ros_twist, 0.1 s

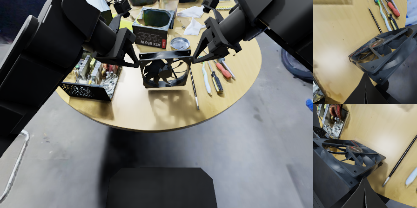R 504 -77 147, 6 56 -83, 41 -77 -49, 0. L 496 81 138, 16 -56 -81, -49 -76 43, 0. Base. Camera 219 25 407, 50 0 -87, 0 -100 0

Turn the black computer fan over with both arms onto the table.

right_twist: {linear: {x: 0.017, y: -0.008, z: 0.027}, angular: {x: -0.13, y: -0.05, z: 0.09}}
right_gripper: {position: 0.000}
left_twist: {linear: {x: 0.017, y: -0.027, z: 0.022}, angular: {x: -0.12, y: 0.76, z: 0.07}}
left_gripper: {position: 0.000}
cmd_vel: {linear: {x: 0.000, y: 0.000}, angular: {z: 0.00}}
